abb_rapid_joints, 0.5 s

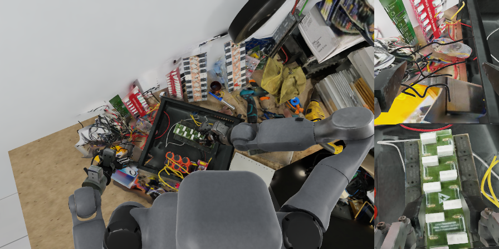R joints -151 -51 80 113 81 -14 12, 380 30 74, 22 57 -79, 93 -36 0, 43. L joints 115 -74 -72 -136 -21 30 36, 298 338 183, 80 -20 -57, -25 -97 -2, 88. Camera 38 56 1267, 31 2 -95, 3 -100 -1
T_ROB_R: MoveAbsJ [-151.4,-51.3,80.1,112.5,81.3,-14.2,11.7], vmax, fine, tool0;
T_ROB_R: g_MoveTo 42.8;
T_ROB_L: MoveAbsJ [115.1,-74.3,-72.0,-136.4,-20.7,29.6,36.0], vmax, fine, tool0;
T_ROB_L: g_MoveTo 88.2;

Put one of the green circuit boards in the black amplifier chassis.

T_ROB_R: MoveAbsJ [-153.5,-55.9,76.7,108.3,82.3,-10.7,13.2], vmax, fine, tool0;
T_ROB_R: g_MoveTo 58.6;
